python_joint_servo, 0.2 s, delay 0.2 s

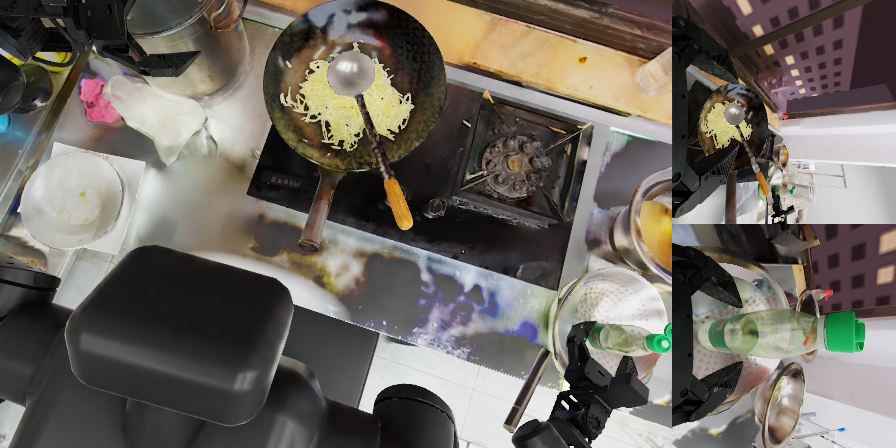R joints 32 -25 -34 -77 -39 -1 13, 264 -698 126, 79 -41 -45, -46 -89 0, 88. L joints -5 62 9 -117 49 27 -48, 488 212 488, 47 -83 -29, -88 -46 -12, 94. Camera 140 -111 1114, 17 5 -98, 31 -95 0
right.servo_j([0.564, -0.435, -0.596, -1.348, -0.675, -0.015, 0.234])
right.gripper.move(0.088)
left.servo_j([-0.086, 1.078, 0.158, -2.038, 0.853, 0.471, -0.835])
left.gripper.move(0.094)

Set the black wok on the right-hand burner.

right.servo_j([0.583, -0.429, -0.600, -1.369, -0.679, -0.009, 0.229])
